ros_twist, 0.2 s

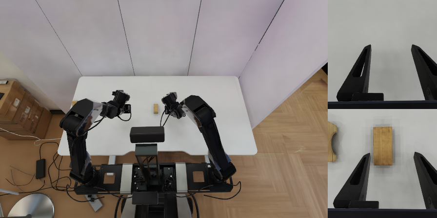R 411 -114 56, 58 4 -81, 7 -100 0, 57. L 380 180 124, 57 -1 -82, -1 -100 0, 53. Camera -154 -50 1036, 50 -1 -87, -2 -100 0

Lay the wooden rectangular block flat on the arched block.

right_twist: {linear: {x: 0.019, y: 0.016, z: -0.019}, angular: {x: 0.00, y: 0.00, z: 0.00}}
right_gripper: {position: 0.056}
left_twist: {linear: {x: -0.002, y: 0.027, z: 0.001}, angular: {x: 0.00, y: 0.00, z: 0.00}}
left_gripper: {position: 0.054}
